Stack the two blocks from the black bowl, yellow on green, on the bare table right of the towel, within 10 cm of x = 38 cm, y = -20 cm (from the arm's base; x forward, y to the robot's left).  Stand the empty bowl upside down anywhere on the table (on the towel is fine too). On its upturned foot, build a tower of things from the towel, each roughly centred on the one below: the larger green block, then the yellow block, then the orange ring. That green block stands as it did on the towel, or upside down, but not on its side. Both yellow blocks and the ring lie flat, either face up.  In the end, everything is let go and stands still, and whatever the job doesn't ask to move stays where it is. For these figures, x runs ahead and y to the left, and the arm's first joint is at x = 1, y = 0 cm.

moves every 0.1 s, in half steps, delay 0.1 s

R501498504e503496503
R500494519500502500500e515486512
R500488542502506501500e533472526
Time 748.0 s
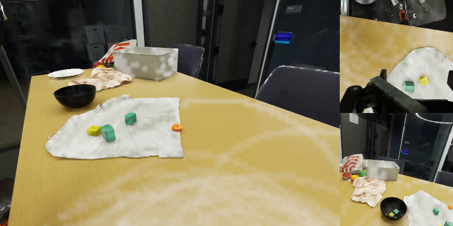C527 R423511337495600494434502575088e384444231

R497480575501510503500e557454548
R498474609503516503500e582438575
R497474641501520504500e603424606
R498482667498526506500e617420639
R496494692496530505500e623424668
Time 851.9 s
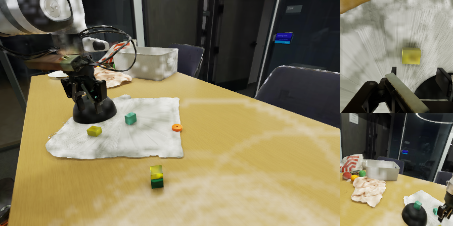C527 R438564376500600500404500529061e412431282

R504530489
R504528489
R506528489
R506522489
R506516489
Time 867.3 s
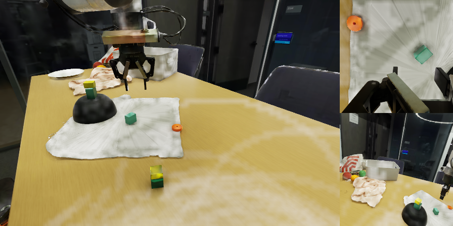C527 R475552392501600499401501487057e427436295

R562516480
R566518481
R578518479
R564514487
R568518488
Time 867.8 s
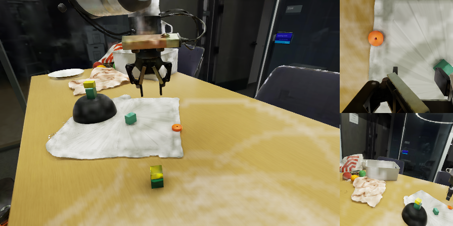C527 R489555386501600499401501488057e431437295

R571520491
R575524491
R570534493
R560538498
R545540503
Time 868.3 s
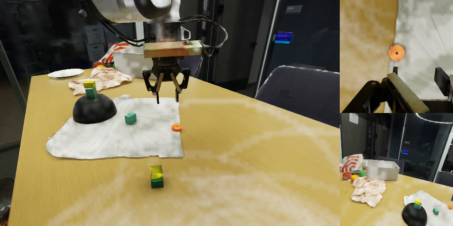C527 R501559381501600499401501488057e436439296

R533532509
R523528512
R516524514
R514522514
R512520513
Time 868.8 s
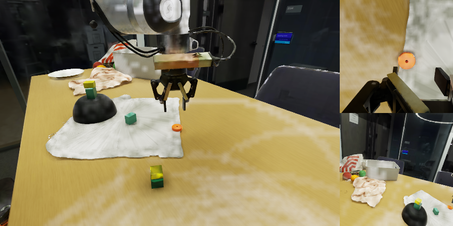C527 R505565380501600499401501487057e439441298

R513520511
R513514511
R513514511
R511514510
R511512512
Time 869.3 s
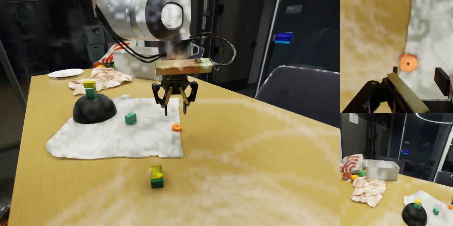C527 R505568380500600499401500488057e441442299

R509508512
R509504512
R509502512
R509500512
R509500512
R509500510
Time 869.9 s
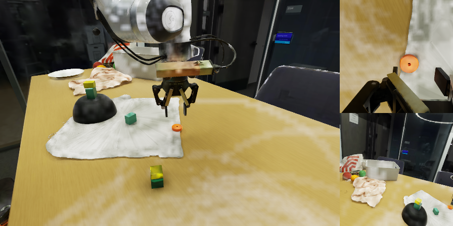C527 R506569380501600499401500488057e441442300

R506502506
R501502503
hold
R495500502
R495498502
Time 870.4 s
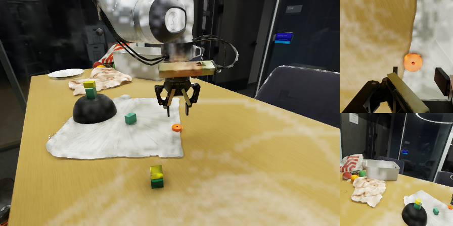C527 R507569381501600500401500488057e442443301

R495498502
R495498502
R496498501
R496498501
R496500501
R496500501
R494500500
R494500500
R496498501
R496498501
R496498501
R494500500
R494500500
R494506498
R496514499
R498530499
R500546500
R502552501
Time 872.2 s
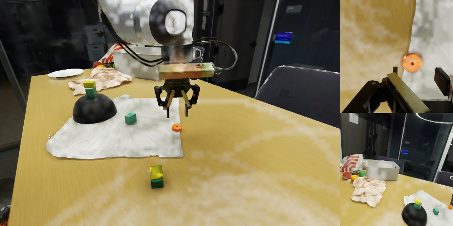C527 R506572381499600499401499488057e443444302

R504554501
R504546501
R506536500
R506522500
R507514498
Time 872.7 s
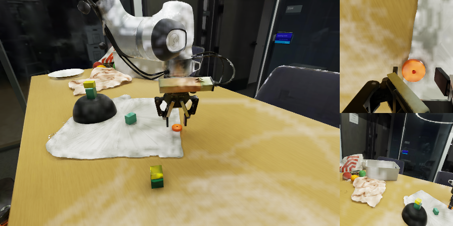C527 R506581381498600499401498488057e446447304

R509506499
R509502499
R509500499
R507500498
R507500498
R507500498
R506502496501500496460
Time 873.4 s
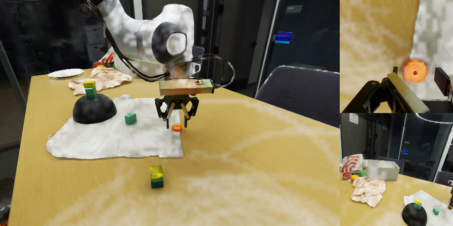C527 R506581382498600500401498488055e447448305

R506502496501500496460
R506502496499500497460
R502502494499500497460
R502502494499498497466
R502502494499498497466
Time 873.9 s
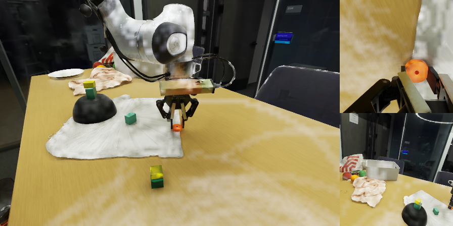C527 R507581382499600500401499488035e447448305

R502502494499498497466
R502502494
R502502494
R502502494
R502502494
R501494496
R499486496
R497464497
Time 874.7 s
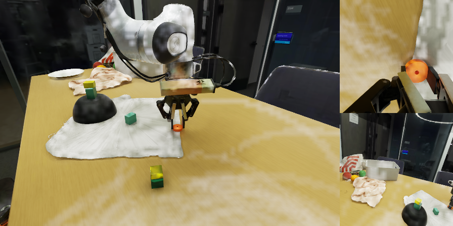C527 R507581382499600500401499487035e446447304

R497442497
R490406499
R481378500
R449362507
R420358516
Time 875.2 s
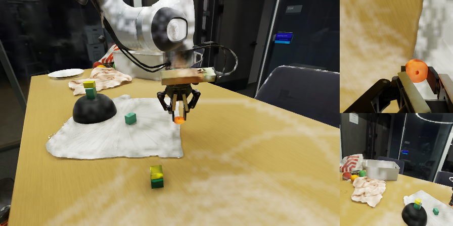C527 R508569383502600501401502487035e442444301

R396390525
R384424527498506506490
R379454523498508506490
R408478508497508508490
R411482507497510508490
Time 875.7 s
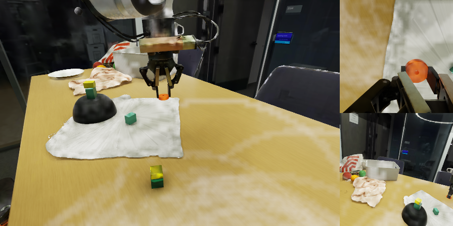C527 R492555390502600501401503484035e433438297

R411480507498510506490
R398474513498510506490
R413474507498508506490
R408472508498508506490
R406470507498508506490
